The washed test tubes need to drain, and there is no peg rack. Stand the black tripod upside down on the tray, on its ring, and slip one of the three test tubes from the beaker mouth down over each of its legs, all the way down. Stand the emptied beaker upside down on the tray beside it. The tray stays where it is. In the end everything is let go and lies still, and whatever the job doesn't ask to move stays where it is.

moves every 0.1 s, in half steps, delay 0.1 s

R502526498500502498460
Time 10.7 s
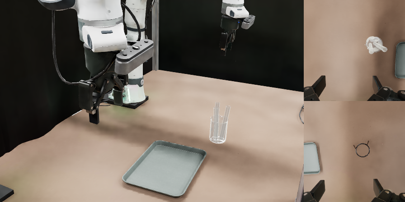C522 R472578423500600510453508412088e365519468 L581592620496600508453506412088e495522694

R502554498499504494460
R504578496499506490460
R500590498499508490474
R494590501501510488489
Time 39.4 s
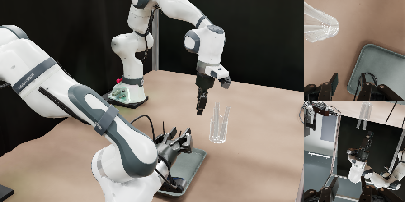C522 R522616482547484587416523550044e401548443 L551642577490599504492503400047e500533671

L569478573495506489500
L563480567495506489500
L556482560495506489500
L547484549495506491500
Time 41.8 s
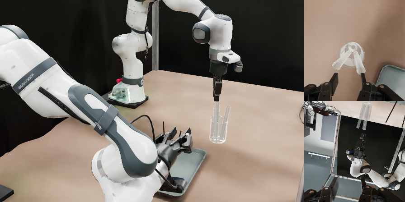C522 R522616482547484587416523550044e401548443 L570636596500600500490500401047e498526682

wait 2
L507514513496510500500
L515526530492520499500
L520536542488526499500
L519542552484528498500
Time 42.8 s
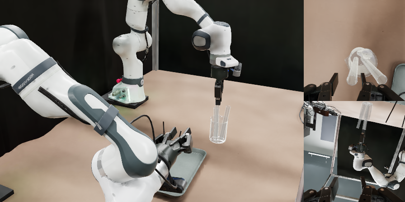C522 R522616482547484587416523550044e401548443 L575647606504600493469495405047e498525685

L489532485493500507500
L494532483493498505500
L496532481493498505500
L496528479493498507500
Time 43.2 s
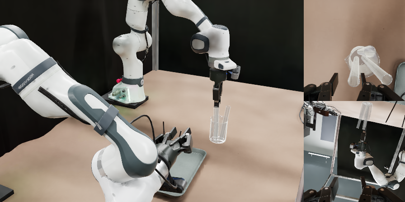C522 R522616482547484587416523550044e401548443 L574650606504600492468494406047e499526685

L496528479495496508500
L498528480495496508500
L498528478495496508500
L498528478495496506500
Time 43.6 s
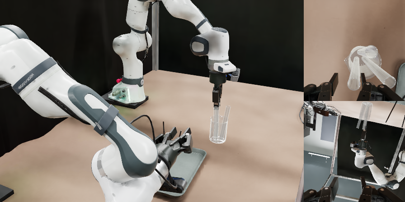C522 R522616482547484587416523550044e401548443 L574652606503600493467494406047e500526684

L498522478495496506500
L498518480495496506500
L498512480495496506500
L498510480495496506500
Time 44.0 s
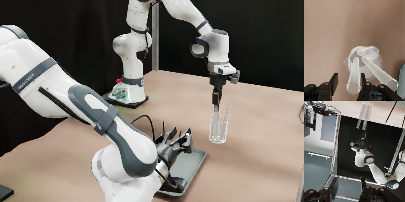C522 R522616482547484587416523550044e401548443 L574654606503600492467494406047e501527683

L498510482495496506500
L498510482495496508500
L498510482495496506500
L501506486496498504500
L505504490
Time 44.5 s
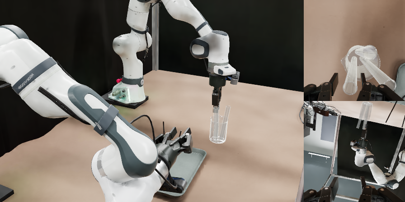C522 R522616482547484587416523550044e401548443 L573655604502600491469492405047e501527683

L505500494
L504498498
hold
hold
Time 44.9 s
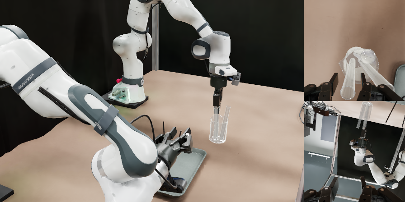C522 R522616482547484587416523550044e401548443 L574655603501599490469491405047e502528682

hold
L496498502
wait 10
L498498502502500500460
L498498502502500500460
